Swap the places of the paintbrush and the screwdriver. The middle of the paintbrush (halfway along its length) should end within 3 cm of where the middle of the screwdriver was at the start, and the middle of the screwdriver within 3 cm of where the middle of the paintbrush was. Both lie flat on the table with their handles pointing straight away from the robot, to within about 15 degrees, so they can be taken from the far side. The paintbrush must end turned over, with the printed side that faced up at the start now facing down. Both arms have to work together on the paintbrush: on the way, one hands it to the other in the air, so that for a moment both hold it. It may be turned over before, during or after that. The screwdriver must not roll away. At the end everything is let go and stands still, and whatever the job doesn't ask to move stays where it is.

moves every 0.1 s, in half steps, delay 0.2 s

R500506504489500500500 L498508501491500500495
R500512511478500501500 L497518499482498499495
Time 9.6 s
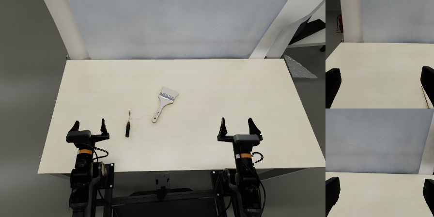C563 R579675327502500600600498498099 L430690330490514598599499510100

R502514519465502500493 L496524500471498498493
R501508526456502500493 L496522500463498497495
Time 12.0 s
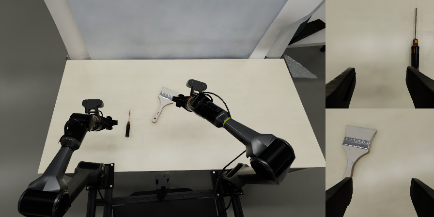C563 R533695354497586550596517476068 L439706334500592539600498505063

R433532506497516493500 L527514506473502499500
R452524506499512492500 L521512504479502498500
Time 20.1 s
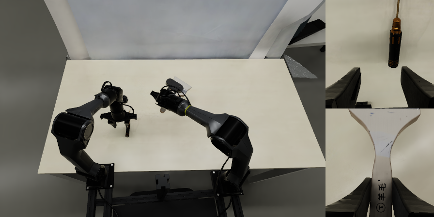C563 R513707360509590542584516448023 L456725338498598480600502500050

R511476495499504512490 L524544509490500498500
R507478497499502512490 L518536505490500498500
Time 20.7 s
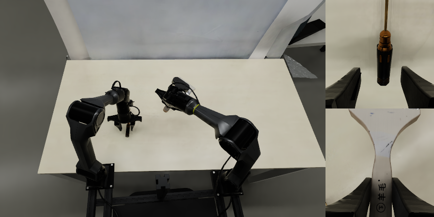C563 R517703359504592539581520444023 L460736338498595468600503501050

R500486500501502508490 L507518501495502498500
R498488501501502508490 L505514502
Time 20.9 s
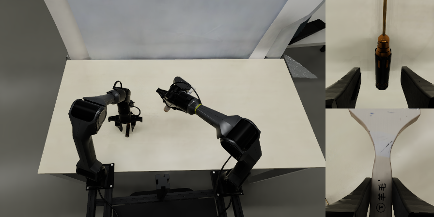C563 R518702359503592538580521444023 L461738338498594466600503501050

R501486502501504513490 L504512500495502498500
R501484502500504515490 L502512499493502499500
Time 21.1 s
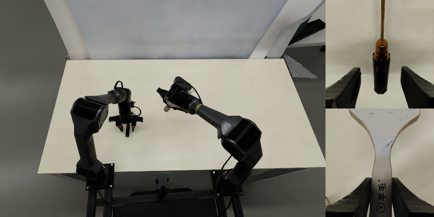C563 R518702358502592538579522443023 L461739338498593464600503501050

R498486501499504513490 L502508499495502498500
R496488502501502508490 L499506498
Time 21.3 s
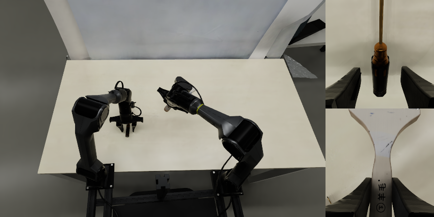C563 R518701358501592538578523442023 L461740338498593463600503501050

R495490502 L499506498
R495492502 L501506497
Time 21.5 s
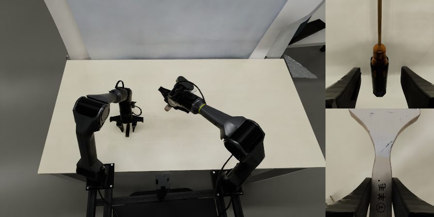C563 R518701358499593538577525441023 L462740338498592462600503500050

R495490502 L501506497
R495490502 L501506497
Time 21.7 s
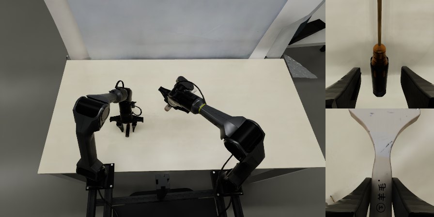C563 R518701358499593538577525441023 L462740338498592462600503500050

R496492502 L501506497
R496494502 L501506497
L501506497
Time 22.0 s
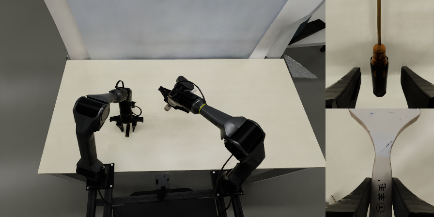C563 R518700358498592538577526441023 L462740338498592462600502500050

L499506498
L499506498
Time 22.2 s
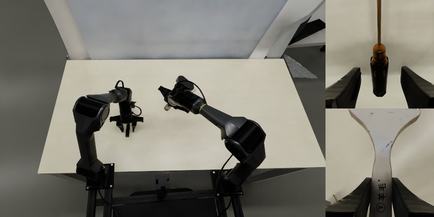C563 R518700359498592538577526441023 L462740338498592462600502500050

L501502497
L501496497
L501498497500500500460
L501498497498500501460
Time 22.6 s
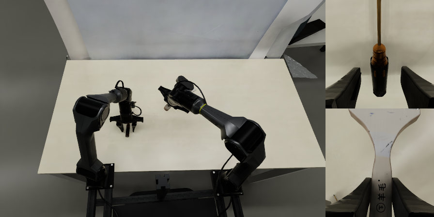C563 R518700358497592538576527441023 L462740338498592462600502500050

L500498500500500500465
L500498500500500500481
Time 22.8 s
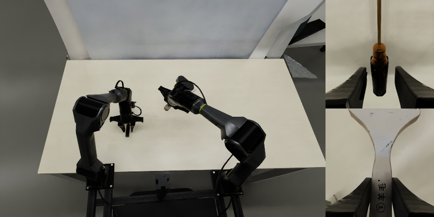C563 R518700358497592538576527441023 L462740338498592461600502500027

L500498500500500500481
L500498500500500500481
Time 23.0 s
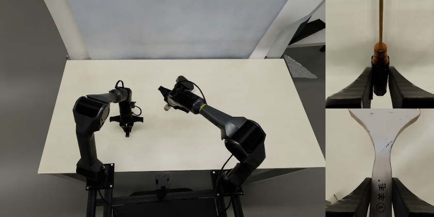C563 R518700358497592538576527441023 L462740338498592461600502500019

R500500500498500505490 L500496500502506499490
R500500500499502512490 L500492500504510498490
R502496499497504517490 L500470500510524498490
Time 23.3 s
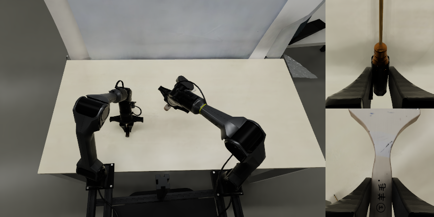C563 R518700358497592538576527441023 L462740338498592461600502500019

R505496496496506520490 L499448503514534498490
R510494493496506520490 L498438505517542499490
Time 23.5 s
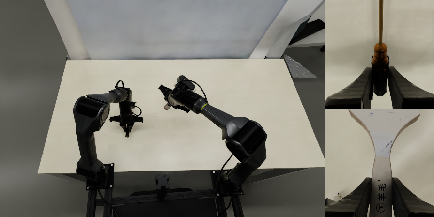C563 R518699359494592538574530440023 L462740338498592462600501498019

R514490492496506520490 L495440504517546499490
R515488493496506520490 L503456512515550500490
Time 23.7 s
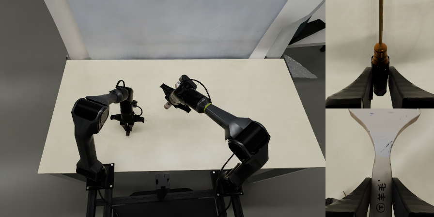C563 R518698359489592538571534438023 L463736338496594466599500489019

R514486492496506521490 L512470521513552501490
R514486492496506521490 L519480529513552501490
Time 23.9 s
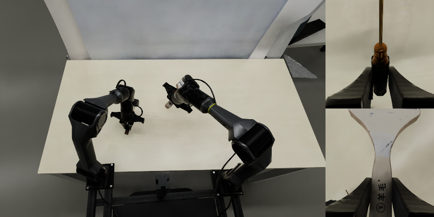C563 R519697359484591537567538436023 L463732339493595470597500477019

R514486492496506521490 L522484534513552501490
R514486492496506521490 L523488536512550501490
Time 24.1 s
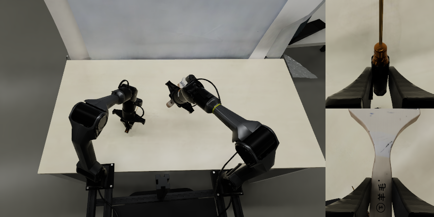C563 R520695358479591537563541434023 L465731340489596475593501463019

R514486492496506521490 L523492538511552504490
R514486492496506521490 L525492537509552505490
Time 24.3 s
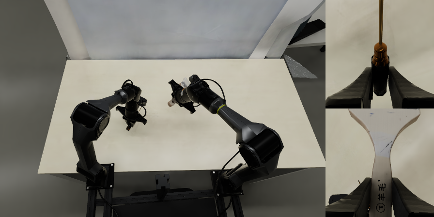C563 R521693358474589537558545432023 L467730343487597480587501450019

R512486492496506521490 L525492537509552505490
R512486492498506521490 L523492538509550505490
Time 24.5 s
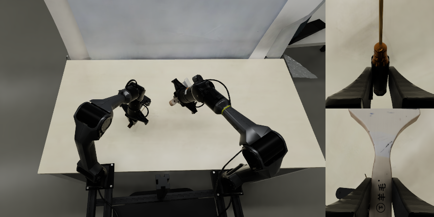C563 R523691357470588537553548430023 L470730346484598484579503439019

R513486494498508521490 L523492538507550506490
R513484494498508521490 L523492538508552507490
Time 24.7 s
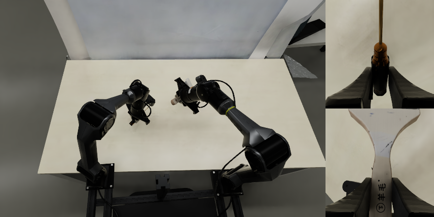C563 R524690357465586537549550428023 L472730349482598489570505428019

R513484494497508523490 L525490537506552508490
R513484494497508523490 L525490537506552508490
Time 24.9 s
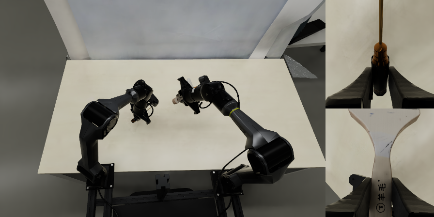C563 R525688357461584538543553427023 L475730352480598493559506420019

R512484492499508522490 L525490537506552508490
R512484492499508522490 L523490538506552508490
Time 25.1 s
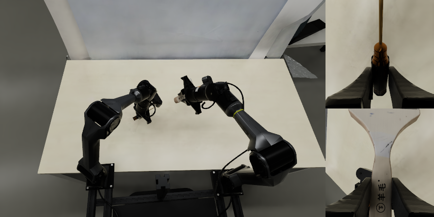C563 R526686357457582538538555425023 L477730354478598497547508412019

R511484495499508522490 L523490538506552508490
R511484495499508522490 L526488539506550508490
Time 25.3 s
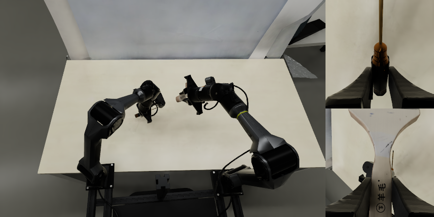C563 R528684356453579539532557424023 L480730357477597502534510406019

R511484495498508521490 L526488539506550508490
R512484492498508521490 L529488540506552508490
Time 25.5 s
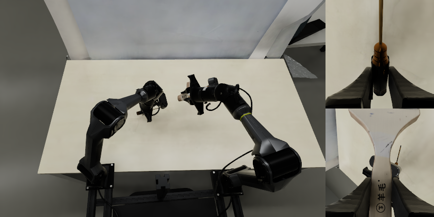C563 R529682356449576541526559423023 L482729360476597506520511403019

R511484491497508523490 L529488540506552508490
R510486489497506523490 L530490542506552508490
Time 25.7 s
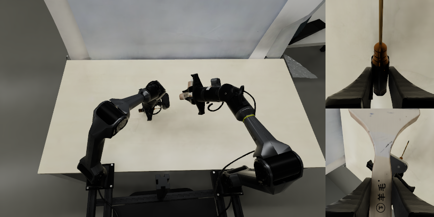C563 R530680356446572543520560423023 L485729363475596509507511401019

R510486489497506523490 L530488542508552507490
R510486489497506523490 L532488543508552507490
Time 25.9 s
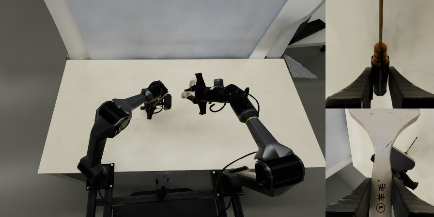C563 R531678356443569545513562422023 L487729365475596513492511401019

R510484487497506523490 L533488544508552507490
R508484488497506523490 L536488545508552507490
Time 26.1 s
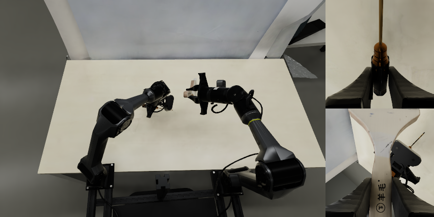C563 R533676356440565547507562422023 L489729368475595516479511403019

R508484488497506523490 L535488544508552507490
R508484488498506525490 L535486544508552507490
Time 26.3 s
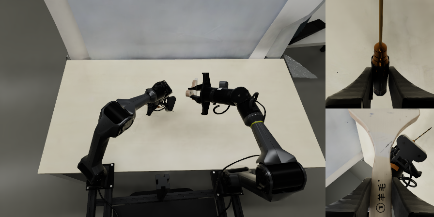C563 R534675356438561549500563422023 L491729371476595520465511407019

R508484488498506525490 L535486544510552507490
R509482490498504525490 L534490542508552507490
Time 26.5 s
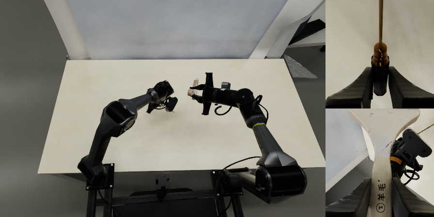C563 R535673355435557551494563422023 L494729373477594524452510413019

R509482490498504525490 L533496540508552507490
R508482488498504525490 L530508537506552508490
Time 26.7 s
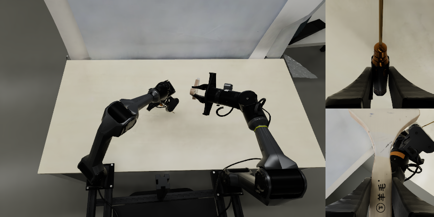C563 R537671355434553553487562423023 L496729376479594528440510420019

R506482489499506527490 L526516534506552508490
R504482489499506527490 L524522529506552508490
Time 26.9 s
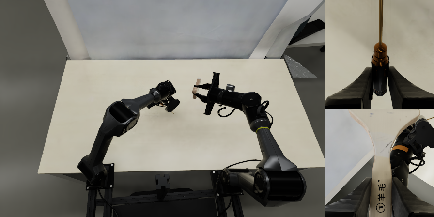C563 R538669355432548555481561423023 L499730379481593530430509429019

R504484489500504524490 L518522525506546508490
R500488491500502520490 L511518519506536508490
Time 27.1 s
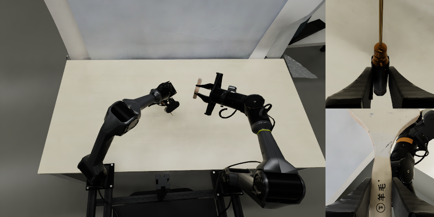C563 R540667355431544557475560424023 L501733381484593533420508440019

R499490492499502518490 L504516514504534509490
R499492492499500518490 L502512510503532507490
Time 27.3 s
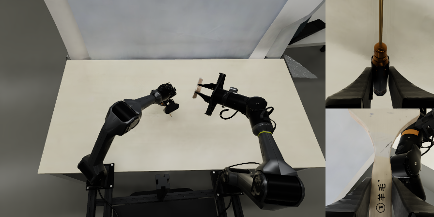C563 R541666354430540559470558425023 L502735382487593535414507450019

R499492492499500518490 L501510508503532507490
R496494491499500513490 L501506508502524505490
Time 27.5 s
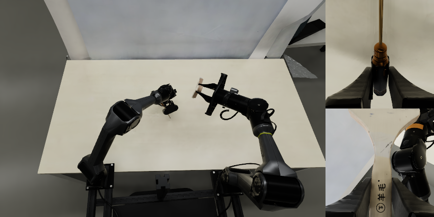C563 R541665354429537560466557425023 L503737383488592536410505458019

R496494491498502516490 L501506508503528507490
R497494493500502520490 L499508507504532509490
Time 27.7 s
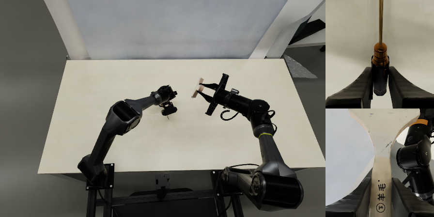C563 R542664354429534561463556426023 L503738383490592537406503465019

R498496495499502518490 L496506506503526507490
R495496494501500517490 L495502509502522505490
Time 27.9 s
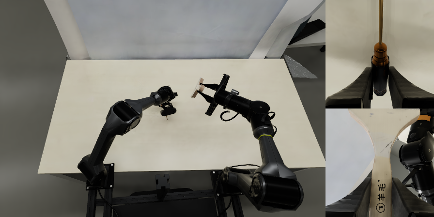C563 R542664354429532562460555426023 L504740383491592537404502472019

R493496494501500517490 L494502507502518505490
R492496493499498513490 L494502505502514504490
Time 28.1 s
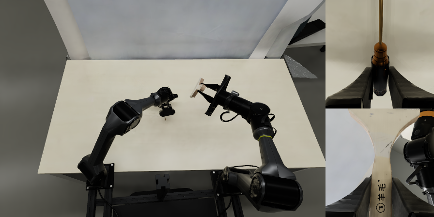C563 R542664354428529564456553427023 L504740383492592538402500479019

R492498493500498509490 L493500503501508502490
R492498493501496506490 L492502501
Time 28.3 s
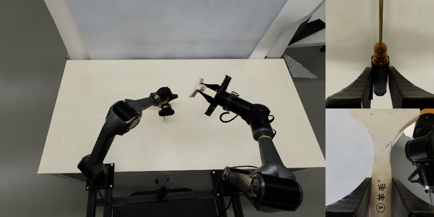C563 R542663354428526565454552428023 L504740383493592539401499483019

R492500493501496506490 L492502501
R493500494500496504490 L492502501
